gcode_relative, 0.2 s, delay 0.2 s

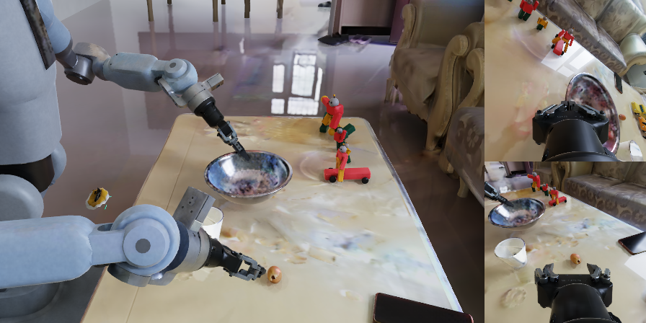R 495 -299 79, 55 52 -66, 69 -73 0, 79. L 545 123 76, 58 -49 -65, -3 -81 59, 5. Camera 412 -946 656, 10 87 -48, 99 -11 0

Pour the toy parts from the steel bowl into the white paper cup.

T1 G91 G1 X0.8 Y-0.7 Z-0.3 A-0.2 B0.0 C-0.1 S75.6
T2 G91 G1 X0.3 Y1.6 Z-4.9 A0.5 B0.3 C0.0 S0.0
